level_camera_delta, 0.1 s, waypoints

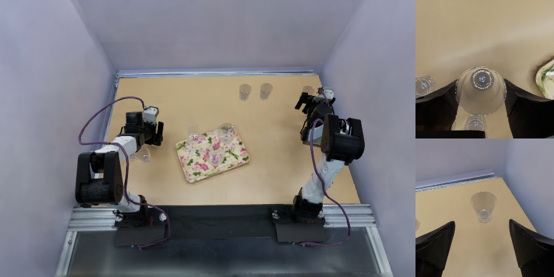R 463 827 658, 25 4 97, 97 0 -25, 83. L -256 895 503, 18 74 65, 97 -1 -25, 62. Camera 948, -1 88 48, 100 1 0

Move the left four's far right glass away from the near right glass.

R500500500500500500501 L499488499502497501459
